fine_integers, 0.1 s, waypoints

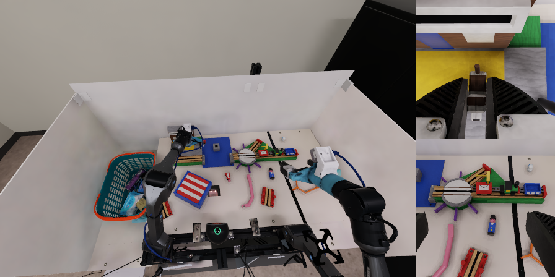R 207 -281 325, 77 2 -64, 3 -100 0, 93. L 521 166 77, 48 -1 -88, -3 -100 -1, 15. Camera -68 77 866, 62 -3 -79, -7 -100 -1
20652,-28146,32513,-28375,-406,-13319,9320,52051,16570,7651,30404,-477,7846,1492

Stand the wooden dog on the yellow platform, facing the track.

20659,-28149,32520,-28374,-407,-13324,9320,53150,16118,7961,30038,-472,8553,0
